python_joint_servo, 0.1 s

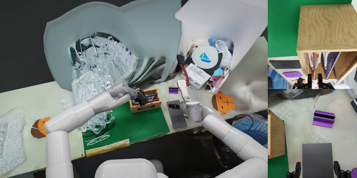R joints 56 67 -75 -107 111 37 -43, 470 -288 84, 50 5 -87, 11 -99 0, 67. L joints -82 13 94 -67 125 -40 35, 494 -103 115, 9 -55 -83, 99 15 1, 12. Camera 73 -12 1133, 44 -2 -90, -6 -100 -1
right.servo_j([0.980, 1.163, -1.300, -1.861, 1.934, 0.641, -0.744])
right.gripper.move(0.067)
left.servo_j([-1.430, 0.226, 1.645, -1.165, 2.180, -0.698, 0.612])
left.gripper.move(0.012)

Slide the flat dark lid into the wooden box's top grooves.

left.servo_j([-1.456, 0.235, 1.634, -1.179, 2.170, -0.720, 0.625])
left.gripper.move(0.011)
